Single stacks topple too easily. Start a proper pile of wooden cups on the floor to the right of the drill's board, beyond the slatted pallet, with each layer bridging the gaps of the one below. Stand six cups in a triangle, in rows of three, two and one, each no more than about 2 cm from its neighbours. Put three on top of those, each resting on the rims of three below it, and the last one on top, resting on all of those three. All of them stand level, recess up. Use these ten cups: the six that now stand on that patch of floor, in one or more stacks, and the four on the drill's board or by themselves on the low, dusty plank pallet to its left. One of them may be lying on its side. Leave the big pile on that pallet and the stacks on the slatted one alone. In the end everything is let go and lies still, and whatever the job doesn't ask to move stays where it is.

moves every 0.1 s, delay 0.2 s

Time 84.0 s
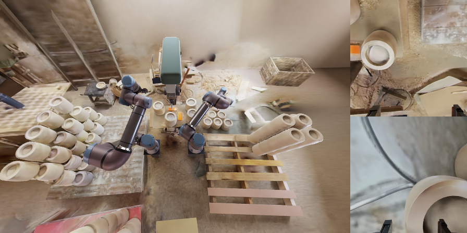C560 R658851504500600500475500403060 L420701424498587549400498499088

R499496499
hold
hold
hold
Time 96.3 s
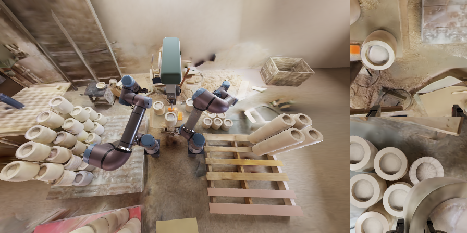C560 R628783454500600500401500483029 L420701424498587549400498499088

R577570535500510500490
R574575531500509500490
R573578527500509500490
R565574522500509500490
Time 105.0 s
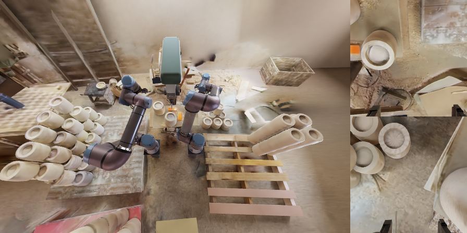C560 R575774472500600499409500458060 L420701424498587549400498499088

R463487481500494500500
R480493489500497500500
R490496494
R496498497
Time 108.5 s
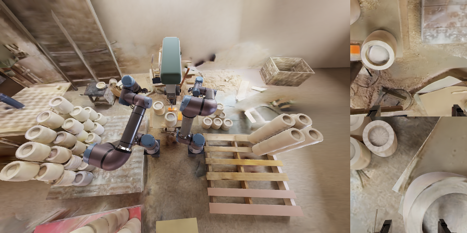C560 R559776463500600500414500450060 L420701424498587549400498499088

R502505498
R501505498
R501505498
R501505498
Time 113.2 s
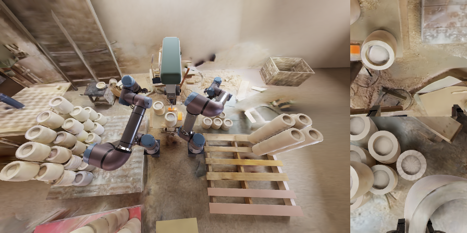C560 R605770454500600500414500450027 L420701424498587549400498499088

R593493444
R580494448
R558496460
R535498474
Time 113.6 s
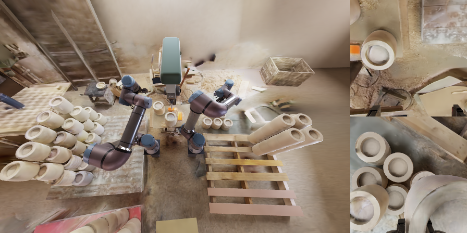C560 R629767442500600501414500450027 L420701424498587549400498499088

R519499485
R509500493
R504501496
R502501498
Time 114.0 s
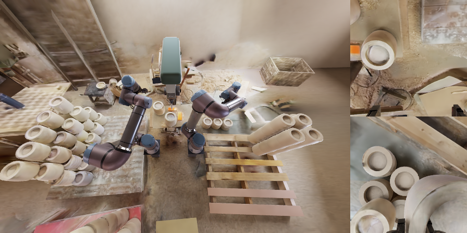C560 R639767435500600500414500450027 L420701424498587549400498499088

R501501498
hold
hold
hold
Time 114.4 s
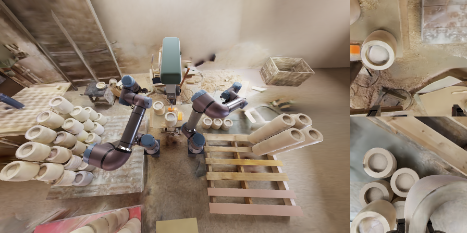C560 R640766434500600500414500450027 L420701424498587549400498499088

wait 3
R505505502500503500490
R520519505500509500490
R542539507500519500490
R565564508500530500490
R584588506500540500490
R570575504500534500490
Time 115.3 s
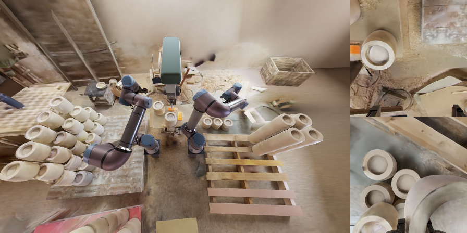C560 R645771434499600500410499456027 L420701424498587549400498499088

R576589500500538499490
R576598494500540499490
R576606490500542499490
R559585490500534500490
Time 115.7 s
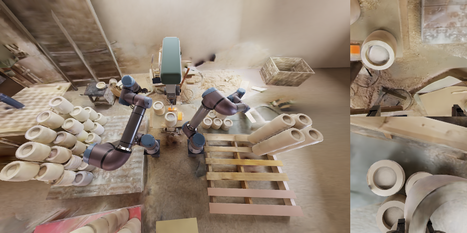C560 R663790436499600500401499484027 L420701424498587549400498499088

R550578488500530500490
R536560489500523500490
R524542492500516500490
R515526495500510500490
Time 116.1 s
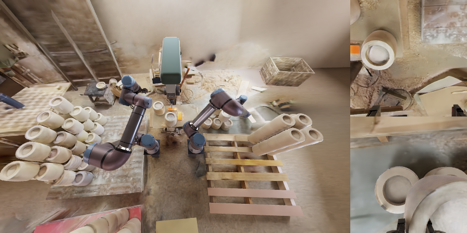C560 R678812433500600500401500514027 L420701424498587549400498499088

R508514497500505500490
R504507499
R502503499
hold
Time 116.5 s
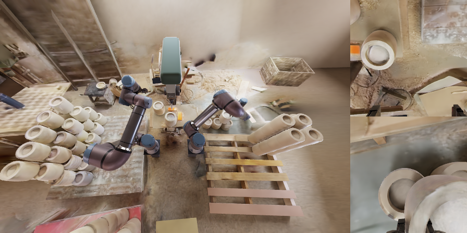C560 R682820432499600499403500525027 L420701424498587549400498499088

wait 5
R499500501
R499501502
R499502503
R498503504
R498503504
R498503504
R499503504
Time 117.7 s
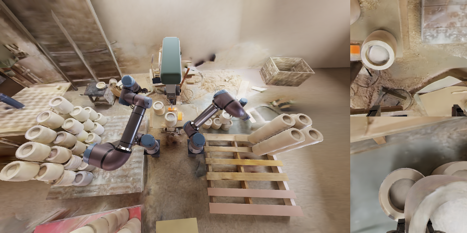C560 R683821432500600499403500525027 L420701424498587549400498499088

R499503504
R499503504
R499503504
R498504504
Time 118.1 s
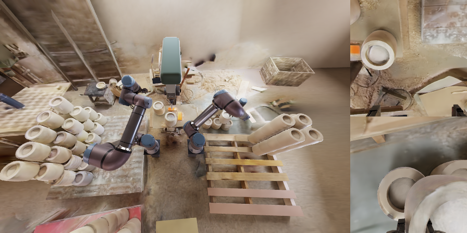C560 R682822433500600499403500525027 L420701424498587549400498499088

R498504504
R498504503
R499503503
R499502502
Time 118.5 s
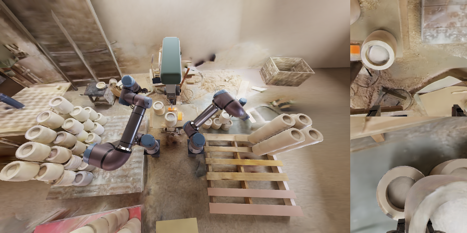C560 R682823433500600499403500525027 L420701424498587549400498499088

R499501502
hold
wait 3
R500500500500500500533
R500500500500500500533
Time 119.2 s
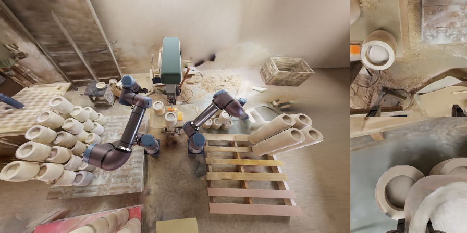C560 R681823434500600499403500525027 L420701424498587549400498499088

R501500500500500500533
R501500500500500500533
R500494500500500500531
R500489499500500500514
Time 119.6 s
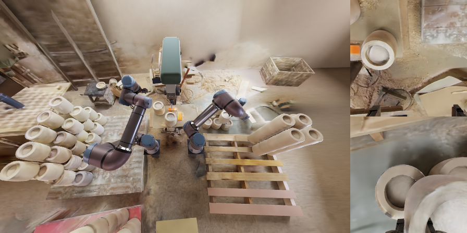C560 R682823434500600500403500525038 L420701424498587549400498499088

R499483499
R500477499
R500474500
R500478500
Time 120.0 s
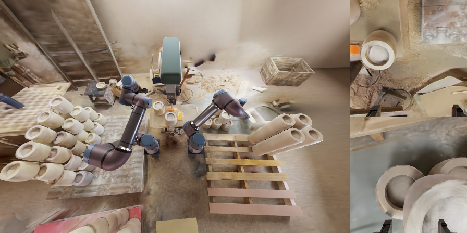C560 R682821434500600500403500525060 L420701424498587549400498499088

R500484500
R500489500
R500493499
R500496499
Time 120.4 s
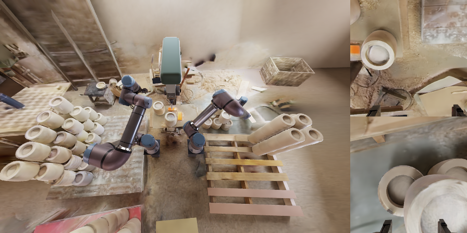C560 R682817434500600500403500525060 L420701424498587549400498499088

R500497499
hold
hold
hold
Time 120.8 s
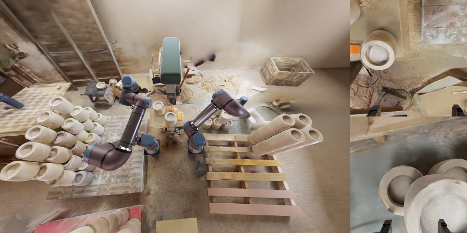C560 R682815434500600500403500525060 L420701424498587549400498499088

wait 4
R495497503500499500500
R480487511500495500500
R456471521500488500500
R425451532500480500500
R392433538500472500500
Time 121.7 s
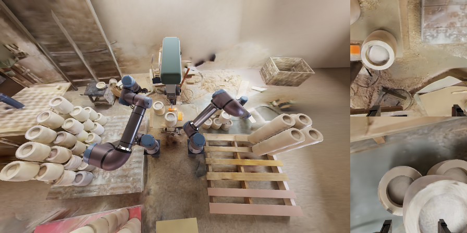C560 R680814435500600500403500524060 L420701424498587549400498499088

R407443531500476500500
R383434528500470500500
R411452518500478500500
R382442514500471500500
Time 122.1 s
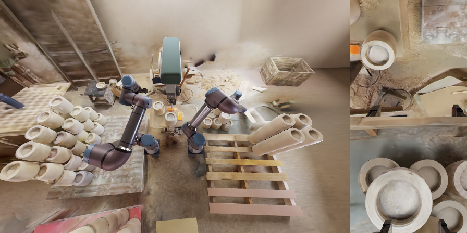C560 R660801443500600500400500505060 L420701424498587549400498499088

R408456508500477500500
R376446501500469500500
R403459498500476500500
R372452487500468500500
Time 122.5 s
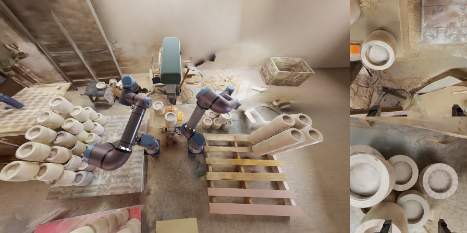C560 R635788447500600500401500484060 L420701424498587549400498499088

R401464487500475500500
R372459471500467500500
R402469475500474500500
R378467457500466500500
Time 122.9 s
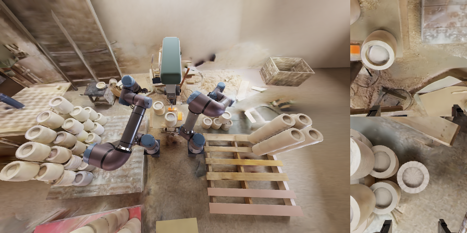C560 R608778446500600500408500461060 L420701424498587549400498499088

R407476464500474500500
R388476446500467500500
R377479428500462500500
R400485438500468500500
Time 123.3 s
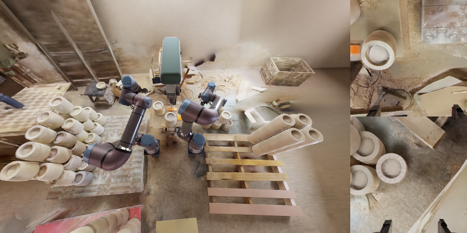C560 R582770438500600500420500440060 L420701424498587549400498499088

R397490425500465500500
R404496417500464500500
R409501411500463500500
R419506412500465500500
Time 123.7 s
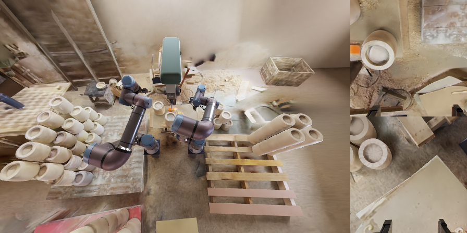C560 R556766423500600500440500420060 L420701424498587549400498499088

R435509422500470500500
R454509440500477500500
R472507460500485500500
R484504476500491500500
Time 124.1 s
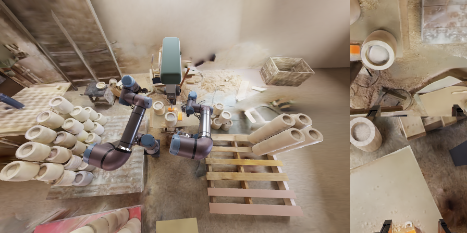C560 R535766403500600500465500406060 L420701424498587549400498499088

R492502488500495500500
R496501494
R498500497
hold
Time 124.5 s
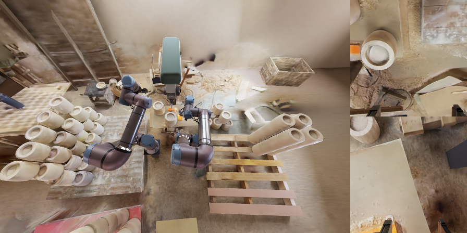C560 R530768395500600500475500403060 L420701424498587549400498499088

hold
hold
hold
hold
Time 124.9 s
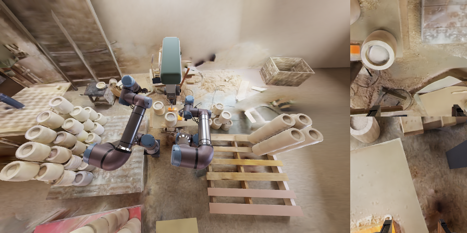C560 R530768395500600500476500403060 L420701424498587549400498499088

R496500502500499500500
R485499504500494500500
R467498507500488500500
R446497509500481500500
R426498507500474500500
R409500502500469500500
R400502495500467500500
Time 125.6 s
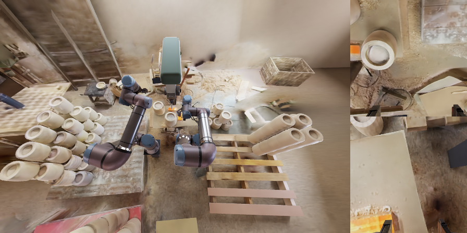C560 R523767396500600500484500401060 L420701424498587549400498499088

R398504488500468500500
R407505483500471500500
R426505483500478500500
R450504487501485500500
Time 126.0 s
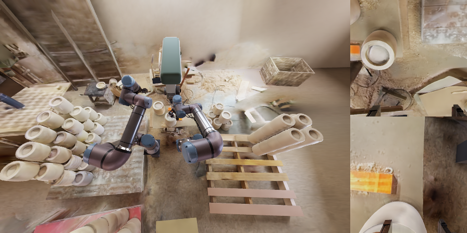C560 R501768395500600499511499401060 L420701424498587549400498499088

R470502492501492500500
R484501496501496500500
R493500499
R497500501
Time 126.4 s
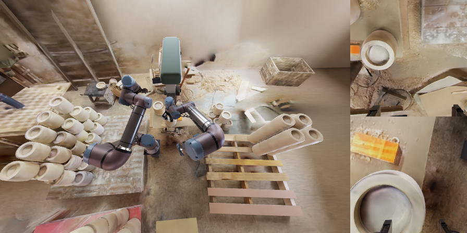C560 R487769392500600500525500403060 L420701424498587549400498499088

R498500501
R499500502
R500499501
hold
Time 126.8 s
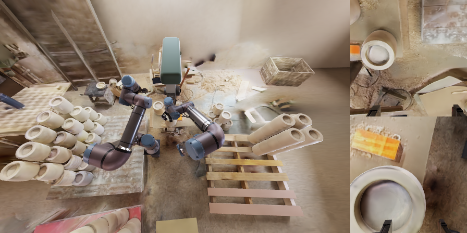C560 R485769392500600500526500404060 L420701424498587549400498499088

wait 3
R502504499
R504507499
R505511499
R506513498
R506513498
R506512498
R505511499
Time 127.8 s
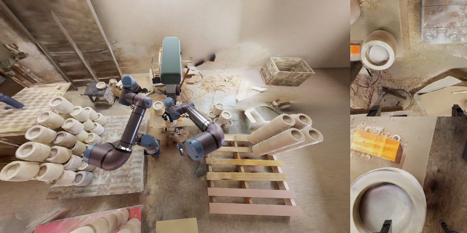C560 R486770392500600500526500403060 L420701424498587549400498499088

R505510499
R504509499
R504509499
R503508499
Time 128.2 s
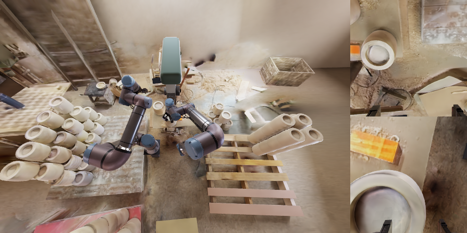C560 R488773392500600500526500403060 L420701424498587549400498499088

R503507499
R503507499
R503507498
R502506498
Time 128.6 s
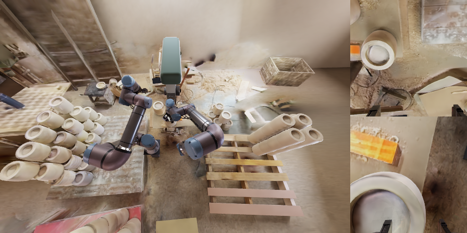C560 R489774392500600501526500403060 L420701424498587549400498499088

R502506498
R502505499
R502505499
R502505499
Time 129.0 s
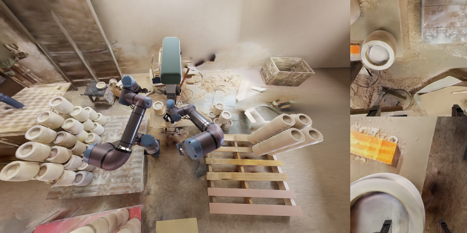C560 R489776391500600500526500403060 L420701424498587549400498499088

R502505499
R502506499
R502506499
R502506499
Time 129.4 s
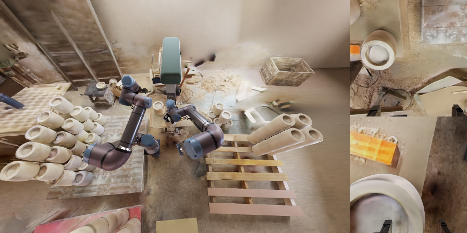C560 R490776391500600501526500403060 L420701424498587549400498499088

R502505499
R501504499
R501503499
R500503499
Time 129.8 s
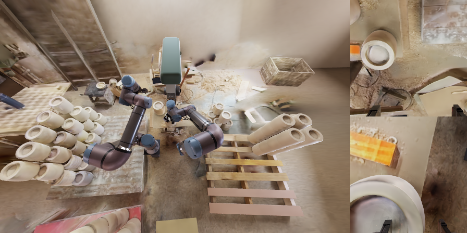C560 R490777391500600501526500403060 L420701424498587549400498499088

R500502499
R500502499
hold
hold
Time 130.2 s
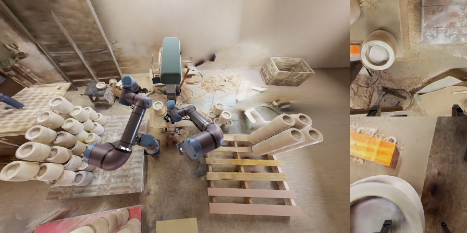C560 R490778391500600500526500403060 L420701424498587549400498499088

hold
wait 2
R500499500500500500460
R500499500500500500460
R500499500500500500460
